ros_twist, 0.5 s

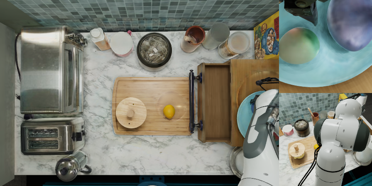R 477 -474 140, -1 0 -100, 53 85 0, 86. Camera 507 22 1051, 4 4 -100, -1 -100 -4

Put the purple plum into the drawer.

twist: {linear: {x: 0.001, y: 0.001, z: 0.001}, angular: {x: 0.00, y: 0.00, z: 0.00}}
gripper: {position: 0.086}
